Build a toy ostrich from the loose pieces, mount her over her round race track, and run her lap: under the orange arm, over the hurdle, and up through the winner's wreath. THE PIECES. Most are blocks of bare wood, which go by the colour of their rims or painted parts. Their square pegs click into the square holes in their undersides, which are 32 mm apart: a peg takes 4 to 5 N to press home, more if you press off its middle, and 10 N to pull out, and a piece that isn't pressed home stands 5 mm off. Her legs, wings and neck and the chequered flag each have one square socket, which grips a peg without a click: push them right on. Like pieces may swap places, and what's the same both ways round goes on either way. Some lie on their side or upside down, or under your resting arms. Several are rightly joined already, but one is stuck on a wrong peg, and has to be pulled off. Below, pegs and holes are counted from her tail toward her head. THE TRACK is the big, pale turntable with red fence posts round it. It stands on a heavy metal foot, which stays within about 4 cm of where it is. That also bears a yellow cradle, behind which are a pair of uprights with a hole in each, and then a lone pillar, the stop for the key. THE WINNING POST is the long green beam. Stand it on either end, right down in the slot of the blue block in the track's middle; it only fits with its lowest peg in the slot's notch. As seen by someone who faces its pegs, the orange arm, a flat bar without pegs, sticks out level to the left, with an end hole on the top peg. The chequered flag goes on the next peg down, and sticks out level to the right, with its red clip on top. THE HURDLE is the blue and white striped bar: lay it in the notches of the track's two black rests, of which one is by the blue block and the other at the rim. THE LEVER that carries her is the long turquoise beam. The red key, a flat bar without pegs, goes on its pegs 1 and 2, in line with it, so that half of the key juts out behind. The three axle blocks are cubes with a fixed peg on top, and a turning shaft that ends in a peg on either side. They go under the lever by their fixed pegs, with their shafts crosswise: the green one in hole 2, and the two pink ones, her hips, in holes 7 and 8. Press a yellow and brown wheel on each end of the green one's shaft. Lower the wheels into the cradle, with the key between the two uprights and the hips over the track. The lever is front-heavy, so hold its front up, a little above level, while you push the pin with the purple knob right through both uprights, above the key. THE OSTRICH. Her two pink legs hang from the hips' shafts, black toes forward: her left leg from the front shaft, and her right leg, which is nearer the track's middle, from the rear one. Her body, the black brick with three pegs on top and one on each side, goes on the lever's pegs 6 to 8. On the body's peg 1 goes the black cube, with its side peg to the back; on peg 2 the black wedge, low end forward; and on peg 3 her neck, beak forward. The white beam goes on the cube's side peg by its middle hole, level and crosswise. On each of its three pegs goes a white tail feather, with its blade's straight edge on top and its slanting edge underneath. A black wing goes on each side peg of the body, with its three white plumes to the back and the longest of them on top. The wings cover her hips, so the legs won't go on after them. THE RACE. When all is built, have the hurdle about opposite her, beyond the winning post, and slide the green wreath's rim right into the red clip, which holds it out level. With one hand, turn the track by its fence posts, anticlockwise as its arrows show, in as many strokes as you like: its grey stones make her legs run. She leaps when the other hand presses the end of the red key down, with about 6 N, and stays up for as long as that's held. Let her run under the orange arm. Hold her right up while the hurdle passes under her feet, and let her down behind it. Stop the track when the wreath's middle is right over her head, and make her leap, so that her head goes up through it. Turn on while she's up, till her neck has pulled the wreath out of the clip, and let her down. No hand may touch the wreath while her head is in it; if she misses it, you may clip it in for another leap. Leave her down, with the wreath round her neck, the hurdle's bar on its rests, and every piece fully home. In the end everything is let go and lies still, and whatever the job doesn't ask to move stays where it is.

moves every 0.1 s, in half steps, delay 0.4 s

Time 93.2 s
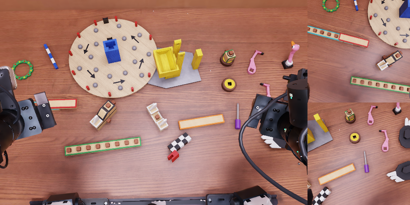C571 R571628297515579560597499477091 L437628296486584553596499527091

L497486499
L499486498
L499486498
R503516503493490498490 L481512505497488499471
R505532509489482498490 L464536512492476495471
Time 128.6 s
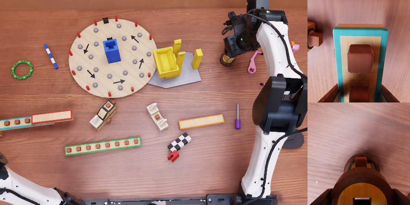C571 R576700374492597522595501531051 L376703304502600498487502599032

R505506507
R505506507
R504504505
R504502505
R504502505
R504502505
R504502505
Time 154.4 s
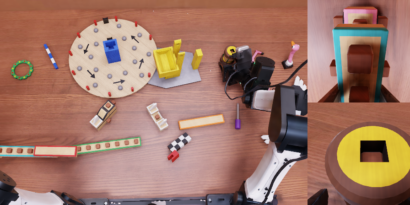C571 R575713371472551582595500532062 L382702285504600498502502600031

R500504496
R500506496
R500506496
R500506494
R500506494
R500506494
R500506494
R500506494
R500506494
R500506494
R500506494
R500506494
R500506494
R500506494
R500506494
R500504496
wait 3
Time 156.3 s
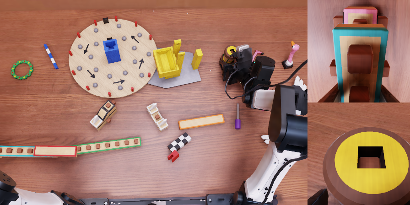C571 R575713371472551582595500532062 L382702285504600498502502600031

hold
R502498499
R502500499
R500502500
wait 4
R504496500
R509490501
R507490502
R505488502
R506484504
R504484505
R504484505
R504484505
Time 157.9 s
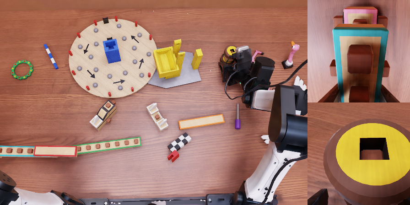C571 R575714371472552581595500532062 L382702285504600498502502600031

R506484504
R506484504
R504484505
R504484505
R504484505
R506484504
R506484504
R509476507
R514468510
R514464514
R513458518510500498500
R512454521512500498500
R512452521512500498500
R512452521512500498500
R512452521512500498500
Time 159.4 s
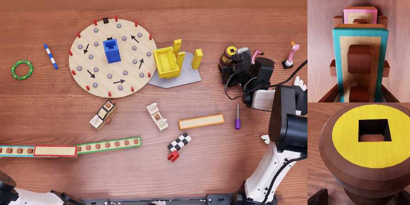C571 R575716369472555579595502532062 L382702285504600498502502600031

R512452521512500498500
R512452521512500498500
R510456520512498498500
R506466515508498499500
R500484506
R496494501
R496494501
R496494501
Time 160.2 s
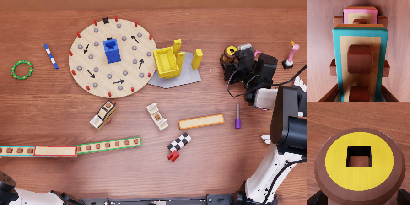C571 R577710372474552581595500531062 L382702285504600498502502600031

R496494501
R498494501
R498496501
hold
hold
hold
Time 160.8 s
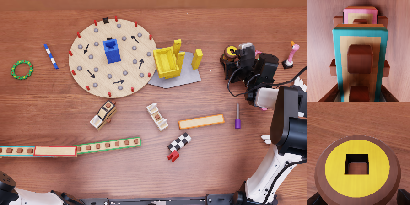C571 R577710372473552581595501532062 L382702285504600498502502600031

R500498500502500499460
R502498499502500499460
R502500499502500499460
R502500499502500499470
R500500500500500500470
R500500500500500500470
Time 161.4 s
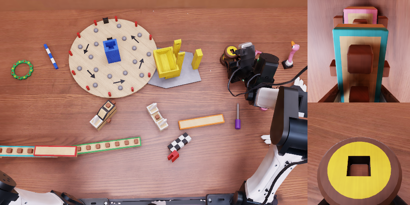C571 R577710372472552581595501532031 L382702285504600498502502600031

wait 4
L496506501
L494510500
L492514501
L492514501
L494510500
L496506500
L497504499
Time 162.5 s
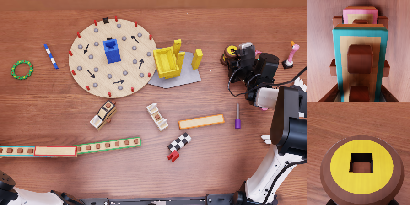C571 R577710372472552581595500532030 L382703285504600498502502600031

L497502499
L497502499
L497502499
L497502499
L497502499
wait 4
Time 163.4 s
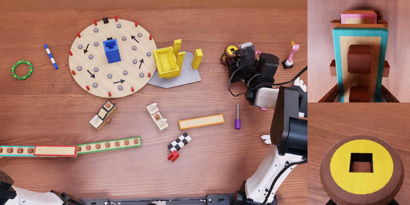C571 R577710372472552581595500532030 L381704285504600498502502600031

L496506500
L493510498501502502490
L493512498
L497506499
hold
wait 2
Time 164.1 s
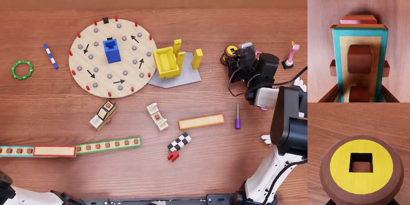C571 R577710372472552581595500532030 L380706285503600499502501600031

L499504498499500498490
L499510498499500496490
L499512498
L499512498497500497490
L500506500
hold
L496500501501500502490
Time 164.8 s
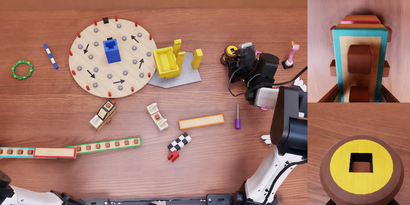C571 R577710372472552581595500532030 L380708284505600497503502600031

L496500501504500505490
L509512496499500498490
L522518490497500493490
L527520488496498489490
L527520488495498487490
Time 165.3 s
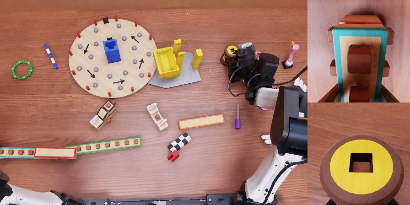C571 R577710372472552581595500532030 L380709284505600498503502600031

L507504497499500496490
L493490505502500506490
L493490505
L496490501
L496490501
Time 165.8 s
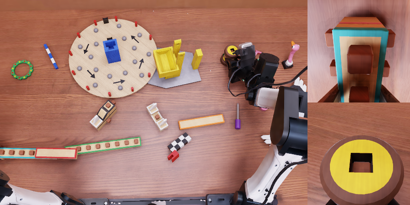C571 R577710372472552581595500532030 L380710284505600498503502600031

L496490501
L496490501
L496490501
L496492501
L496492501
L497492503
L497492503
L497492503
L497492503
L497492503
L511512494498500494490
L525532486493500488490
L541544478490500478490
L557556470485500471490
L569564463483500466490
L582574456480500458490
L581572459481498460490
L575568461481498462490
L555554471485500471490
L533540481489500483490
L514518491495500493490
L494496502501500504490
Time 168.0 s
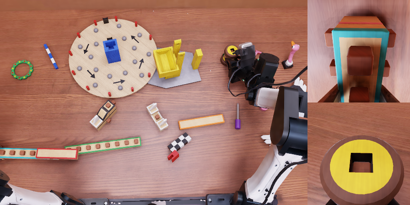C571 R577710372472552581595500532030 L381710284505600498503502600031

L496498500
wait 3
L500478500
L500456500
L483452528501510502490
L459454560502522506490
L454468560502520506490
L464496563499526503490
L464512563496528501490
L456512570500530504490
L453510573498530507490
L451508574498532507490
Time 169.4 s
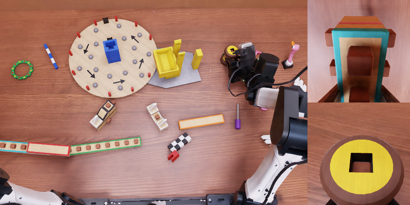C571 R577710372472552581595500532030 L375702292503600499512500599031

L452510571498530507490
L453514569498530507490
L457516563497528508490
L464516558496524506490
L472516549496522506490
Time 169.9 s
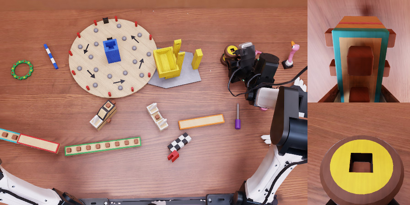C571 R577710372472552581595500532030 L365703307498600502530499596031

L477520541495518504490
L482524530495514504490
L486526525494512502490
L489526521496510501490
L490524523497508503490
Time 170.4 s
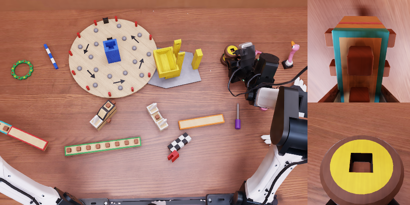C571 R577710372472552581595500532030 L359704316495600503541499591031

L491524522496508501490
L490520523497508503490
L487518518500506504490
L485514512501502508490
L489514511500502506490
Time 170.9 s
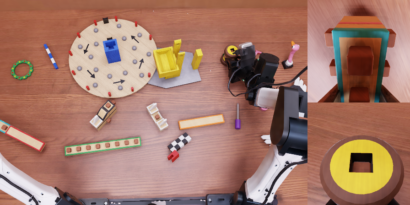C571 R577710372472552581595500532030 L357707318495600503544500590031

L498516501
L503516497
L503516497
L504516499
L504516499
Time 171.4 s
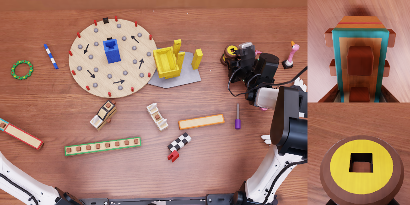C571 R577710372472552581595500532030 L355707320491599506546499589031

L504516499
L502514499
L504516499
L502514499
L504514499
L504514499
L504514499
L504518500
L504520500
L504516500
L504514500
L504514500
L504514500
L504514500
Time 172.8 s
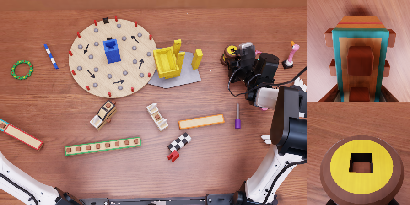C571 R577710372472552581595500532031 L355708320491599505546500589031

L504514500
L504514500
L504514500
L504514500
L504514500
L504512500
L504510500
L503504501
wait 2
L500508500
L500514500
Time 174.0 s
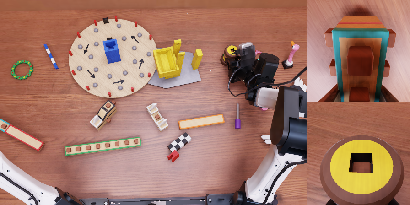C571 R577710372472552581595500532031 L355709320491600504546501589031

L500512500
L501512497
L502514499
L501514497
L501514497
L502514499
L501514497
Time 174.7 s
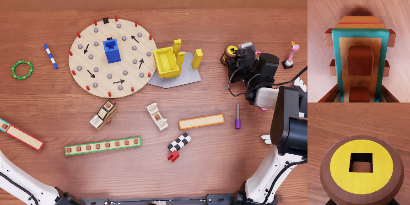C571 R577710372472552581595500532031 L355710320491600504546501589031

L501514497
L501514497
L501514497
L501514497
L501514497
L501512497
L501512497
L501512497
L501512497
L502506499499500498524
L500498500499500498524
L500496500499500498514
L499494503
L499494503
L497494503
L497492503
L497492503
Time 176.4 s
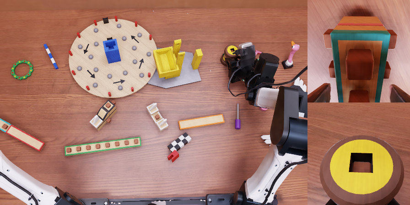C571 R577710372472552581595500532031 L355711320491600504546501589054

L497492503
L497492503
L497492503
L497492503
L497492503
L497492503
L497492503
L497454503503500503508
L500416504505500507508
L517406494506498515500
L530400489508498527500
L541408478508498527500
L549432471508494531500
L554462462507492536500
L554474461504492533500
L555476458506490534500
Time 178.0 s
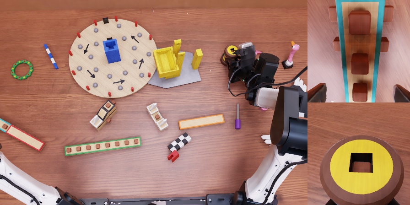C571 R577710372472552581595500532031 L363702317484599504548504588061

L553476459510490539500
L547476459510490533500
L549476460513490534500
L550480458516490537500
L547480461514490531500
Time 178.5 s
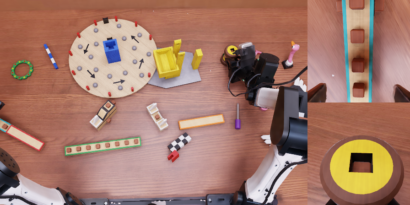C571 R577710372472552581595500532031 L375702310465593507547510588061

L547482461516492530500
L549484460522492535500
L545486462519494529500
L545486462521494528500
L542486465525496527500
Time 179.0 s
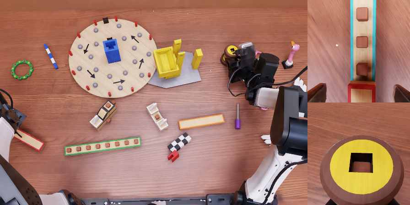C571 R577710372472552581595500532031 L388703303445582516545512589061

L540488466524496523500
L530494472525498521500
L521498481524498519500
L518504480521500516500
L510500486515498511500
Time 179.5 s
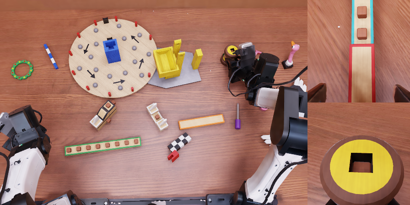C571 R577710372472552581595500532031 L400704296434570528546509588061

L498498494509496507500
L487494505506496504500
L484498508
L484502508
L484500508
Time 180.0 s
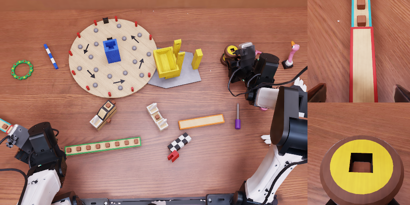C571 R577710372472552581595500532031 L403706294429559537548502588061

L483500511
L487496511
L491494510
L493488511
L493488511
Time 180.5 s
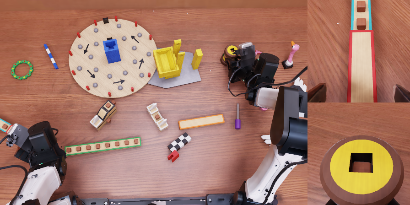C571 R577710372472552581595500532031 L401707295427559536547503588061

L493488511
L493488511
L493488511
L493488511
L495486510
L496486512
L496486512
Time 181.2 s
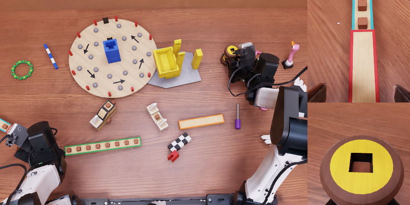C571 R577710372472552581595500532031 L401708295428559536547504588061

L495486510
L495486510
L494482513
L495480515
L494482513
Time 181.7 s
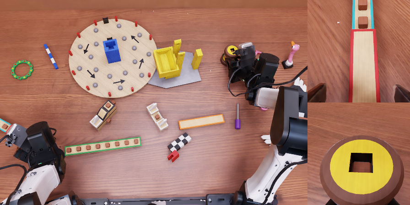C571 R577710372472552581595500532031 L401708295428560536547503588061

L497486508
L497488508
L498488507
L498490505
L497488508
L498490505
L498490505
L496488506
L498490505
L498490507
L498488507
L498488507
L498488507
L498488507
L488500513
L477512517504498500500
L482516513
L485520510
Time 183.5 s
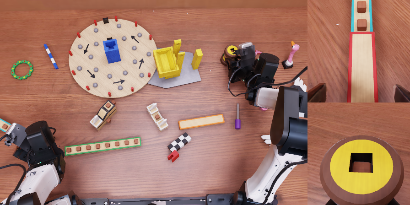C571 R577710372472552581595500532031 L400707296428559537547502588061

L482514513
L480516514
L485516512
L487514511
L487512511
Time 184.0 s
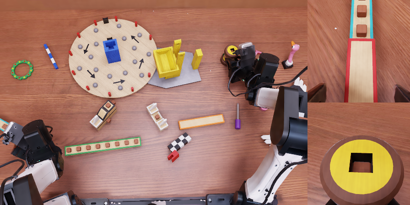C571 R577710372472552581595500532031 L397709298427558537545500589061

L487512511
L486512509
L490510508
L494506507
L498504505
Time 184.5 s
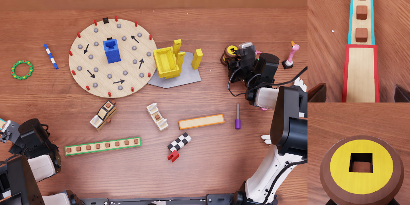C571 R577710372472552581595500532031 L394712300427558537546501589061

L497502503
L497502503
L497502503
L497502503
L497502503
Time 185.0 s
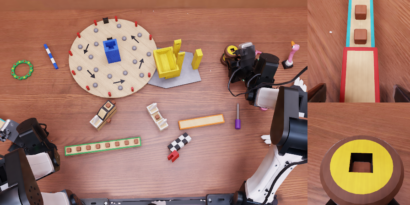C571 R577710372472552581595500532031 L393713300428559537546501589061

L497502503
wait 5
L500500500502500499460
L500500500502500499460
L502502499499500498461
L501502497499500498470
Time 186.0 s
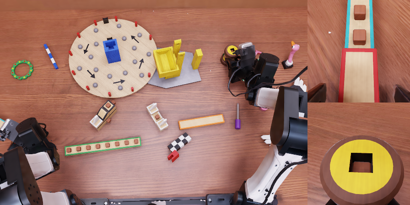C571 R577710372472552581595500532031 L393713301428559537546501589061

L502502499499500498470
L502502499499500498470
hold
hold
hold
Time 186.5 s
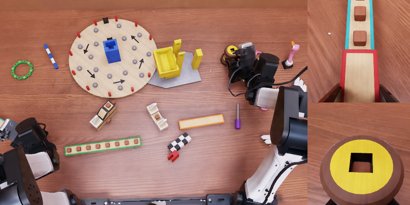C571 R577710372472552581595500532031 L392713301428558537546501589031

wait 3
R500476500 L502468499503500501490
R500452500 L501434502507500502490
R478428476501496504490 L529406508513510495490
R456408457505492509490 L550384524521520488490
R444416442504490511490 L555386537529524487490
R436438437501488515490 L556400545533526485490
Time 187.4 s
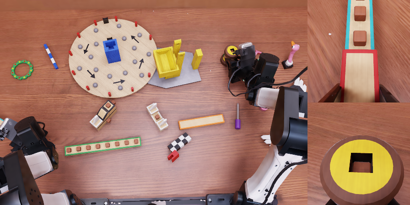C571 R576710371472554579595502532031 L394711299430562535547503588031

R432456438498488518490 L557426538527524481490
R433462436496486518490 L563436530522524479490
R434458437496486518490 L562430534522524479490
R434458437498486518490 L560426535525524480490
R434456437498486518490 L560424535525524480490
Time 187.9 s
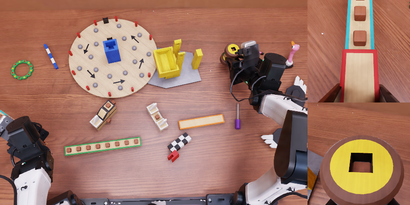C571 R570693361467549581593504536031 L405696299444568547557491581031

R435460435496484518490 L563428532522524479490
R437462436496484518490 L564430529519524478490
R437462436496484518490 L564428529519524476490
R435462435494482517490 L566428528519526476490
R437464436494482517490 L566428528519526476490
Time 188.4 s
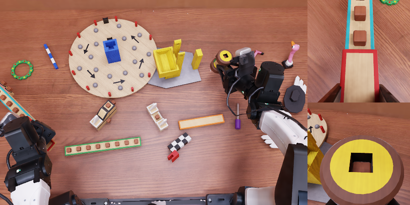C571 R559683350456545578589512543031 L417688301464573558566476571031

R438462438496482517490 L569432525516526475490
R437464436494480517490 L569434525514526474490
R439466435491480516490 L569436525514524474490
R440462437493480515490 L567440526511524472490
R441458439493478515490 L568444521509524473490
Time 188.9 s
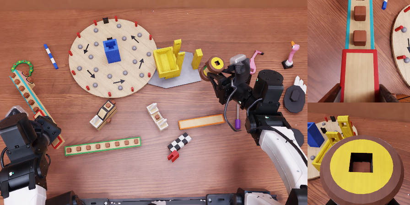C571 R548673338445539574583519552031 L429679303485575564569462561031

R441456439494478517490 L568444521508526471490
R457470459494484513490 L552454519509520479490
R455464461496482512490 L552450519509520479490
R451460456494480513490 L557446515509520478490
R444442446497476514490 L564440517508524476490
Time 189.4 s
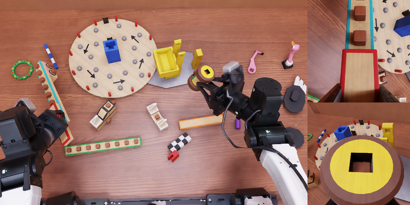C571 R538664326433536565574527561031 L441671305508576565569448551031

R456442463502482512490 L551450515510520481490
R455440461500480513490 L552450514509520479490
R451446454496478512490 L558446512506522476490
R445440444496474512490 L567440513505526474490
R444436442496472512490 L576432514506530470490
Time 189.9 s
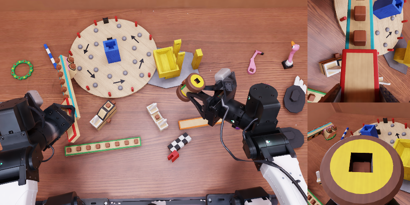C571 R529657317424532556565532569031 L450665307525573563566439544031

R447438443496472512490 L584428513504532466490
R459452458495478510490 L570440510506528470490
R468458465495484510490 L574438509503530469490
R474464471495486508490 L579434506500532466490
R478468476496488506490 L569440506502528471490
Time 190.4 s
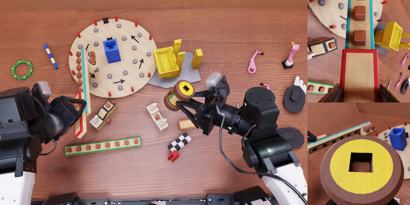C571 R520648307414529543552538577031 L461657309544569557561430537031

R485474484498492505490 L572438503501530470490
R490480491499494503490 L577434501498532467490
R491484493 L567442502502528471490
R492484495 L570440499499530470490
R492484495 L574436498497532469490
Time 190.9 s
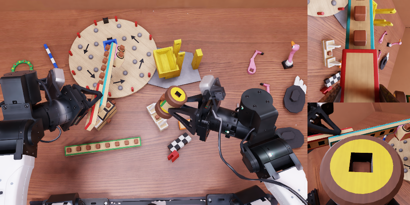C571 R516644303411526536544541580031 L472649310563562547553421532031

R492484495 L568440498498530471490
R492484495 L563452491499526475490
R492484495 L559460486499522481490
R492484495 L557462487500520483490
R493488498 L548464492503518484490
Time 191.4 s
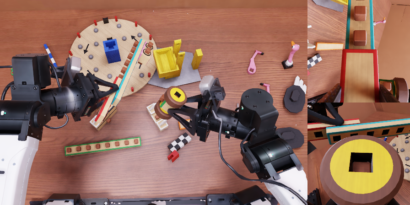C571 R516644303410526536544541580031 L485641312579552533544415528031

R496498500 L540468493503514486490
L530472495504512488490
R498504501 L528476494505510492490
R498504501 L528480494508508493490
R498504501 L529484491509506495490
